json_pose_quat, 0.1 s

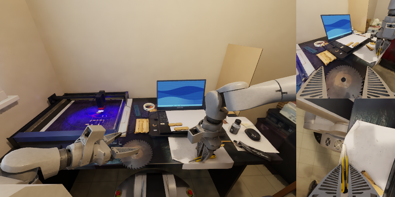R 136 -232 17, 0 0 -100, 97 24 0, 17. L 140 124 131, 63 -62 -47, -71 -71 0, 119. Base. Camera -237 25 571, 87 1 -49, 0 -100 -2
{"right": {"position": [0.136, -0.232, 0.017], "rotation": [0.001, 0.616, 0.788, -0.002], "gripper": 0.017}, "left": {"position": [0.140, 0.124, 0.131], "rotation": [0.196, 0.791, -0.328, 0.477], "gripper": 0.119}, "base": [0.000, 0.000, 0.000]}

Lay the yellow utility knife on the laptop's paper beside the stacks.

{"right": {"position": [0.136, -0.232, 0.020], "rotation": [0.002, 0.616, 0.788, -0.002], "gripper": 0.008}, "left": {"rotation": [0.196, 0.792, -0.327, 0.477]}}
